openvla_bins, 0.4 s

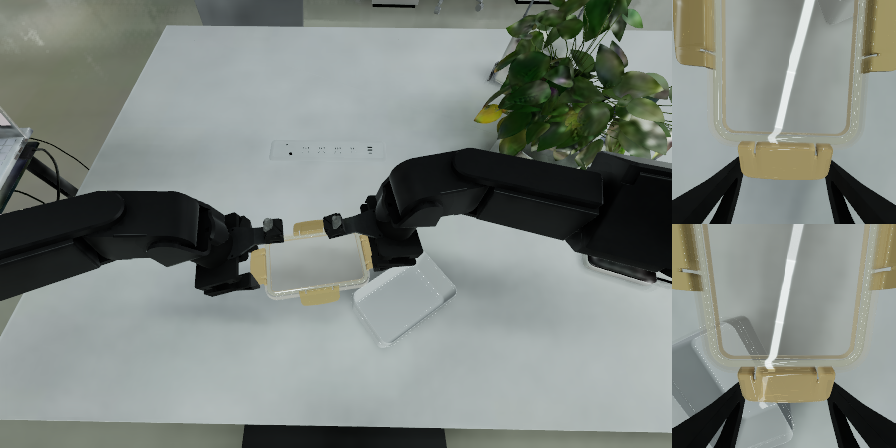R 68 45 512, -20 51 84, -15 -86 48, 62. L -139 72 495, 32 41 85, 15 87 -47, 62. Base. Camera 593, 0 -49 -87

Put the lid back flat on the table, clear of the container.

93 130 128 128 139 148 130 92 113 136 128 139 148 133 128 128 128
